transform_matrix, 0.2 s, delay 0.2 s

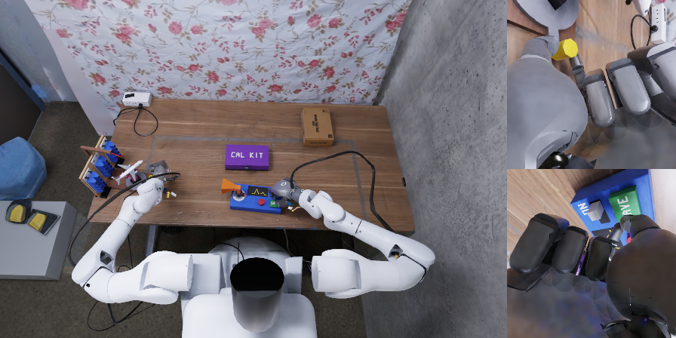R 385 -104 79, 0 0 -100, -93 -36 0, 1, tips -49 -158 223, -51 -165 224, -21 -142 134, -1 -145 130, 17 -145 120. L 509 460 39, 25 83 -49, 94 -34 -9, 18, tips -73 153 214, -74 182 215, -35 150 115, -16 152 116, 7 158 114. Camera -142 16 1306, 49 -2 -87, 0 -100 2
right matrix: 0.364 -0.931 -0.003 0.385 -0.931 -0.364 0.001 -0.104 -0.003 0.003 -1.000 0.079; gripper: 0.001; thumb: -0.049 -0.158 0.223; index: -0.051 -0.165 0.224; middle: -0.021 -0.142 0.134; ring: -0.001 -0.145 0.130; little: 0.017 -0.145 0.120
left matrix: 0.242 0.936 0.255 0.509 0.436 -0.340 0.833 0.460 0.867 -0.091 -0.490 0.039; gripper: 0.018; thumb: -0.073 0.153 0.214; index: -0.074 0.182 0.215; middle: -0.035 0.150 0.115; ring: -0.016 0.152 0.116; little: 0.007 0.158 0.114

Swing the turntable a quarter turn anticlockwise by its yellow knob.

right matrix: 0.364 -0.931 -0.003 0.385 -0.931 -0.364 0.002 -0.104 -0.003 0.002 -1.000 0.079; gripper: 0.000; little: 0.017 -0.146 0.120
left matrix: 0.235 0.938 0.256 0.536 0.436 -0.337 0.834 0.466 0.869 -0.085 -0.488 0.040; gripper: 0.000; index: -0.075 0.183 0.215; little: 0.007 0.158 0.113
